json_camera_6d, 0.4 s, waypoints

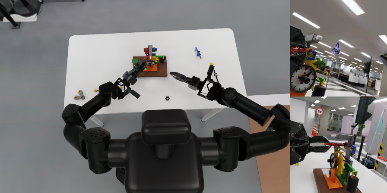R 150 -130 1137, -86 -41 30, 23 21 95, 0. L 2 -214 1203, 67 -74 -1, 34 29 90, 7. Camera 1250, -1 -30 -95
{"right": {"position": [0.150, -0.130, 1.137], "rotation": [0.453, -0.887, 0.084, 0.231, 0.208, 0.951], "gripper": 0.000}, "left": {"position": [0.002, -0.214, 1.203], "rotation": [0.658, 0.609, -0.442, 0.336, 0.288, 0.897], "gripper": 0.007}}

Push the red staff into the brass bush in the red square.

{"right": {"position": [0.150, -0.129, 1.137], "rotation": [0.453, -0.887, 0.085, 0.231, 0.208, 0.950], "gripper": 0.000}, "left": {"position": [0.002, -0.216, 1.204], "rotation": [0.660, 0.608, -0.442, 0.334, 0.289, 0.897], "gripper": 0.020}}
